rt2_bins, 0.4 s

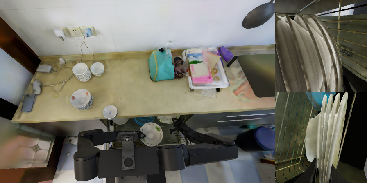R 303 -369 -180, 75 39 -54, 49 23 84, 16. L 191 -89 -247, -7 -86 -50, 5 50 -87, 71. Camera -11 -49 1021, 46 -2 -89, -7 -100 -1

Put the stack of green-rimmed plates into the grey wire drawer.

0 131 125 119 122 139 99 255 128 128 128 128 128 128 74
